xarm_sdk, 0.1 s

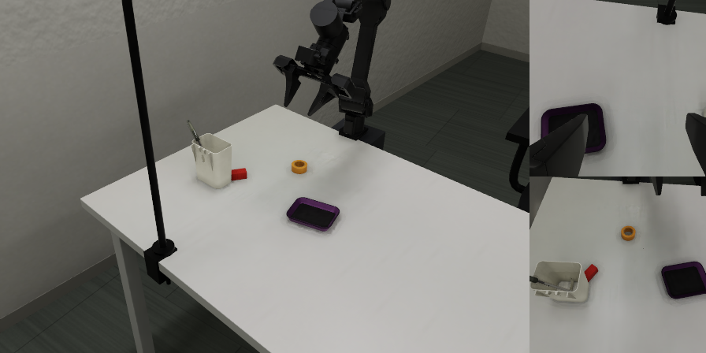R 352 40 243, 70 -2 -71, 3 -100 5, 58. Camera 1213 609 767, -65 -50 -57, -61 79 0
arm.set_servo_cartesian([351.6, 40.0, 242.6, 175.8, -44.6, 4.5])
arm.set_gripper_position(572)

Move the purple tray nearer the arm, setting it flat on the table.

arm.set_servo_cartesian([355.2, 81.5, 201.0, 169.8, -36.0, 8.8])
arm.set_gripper_position(465)
